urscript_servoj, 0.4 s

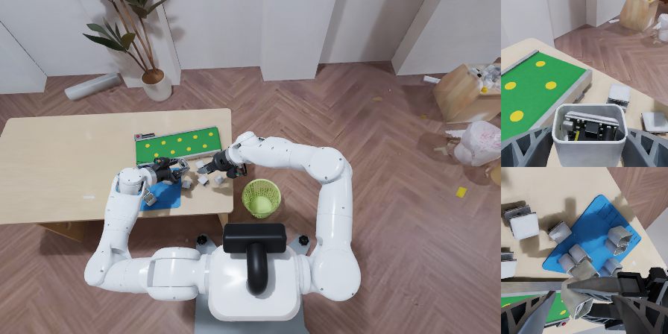R joints 9 -82 -33 -75 -44 -27 -11, 438 201 200, -1 74 -67, -68 49 55, 49. L joints 87 -31 -82 -85 -36 15 -48, 482 311 141, 59 -61 -53, -72 -69 -1, 47. Camera -83 3 1227, 46 1 -89, 0 -100 -1
servoj([0.1618, -1.4291, -0.5729, -1.3175, -0.7652, -0.4703, -0.1889]) # right
rq_move(108) # right
servoj([1.5136, -0.5342, -1.4336, -1.4889, -0.6266, 0.2704, -0.8434]) # left
rq_move(115) # left

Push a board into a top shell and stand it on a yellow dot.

servoj([0.0209, -1.2873, -0.4514, -1.5631, -0.0230, -0.0953, 0.2555]) # right
rq_move(93) # right
servoj([1.4698, -0.7088, -1.5172, -1.4138, -0.6562, 0.4854, -0.4001]) # left
rq_move(135) # left
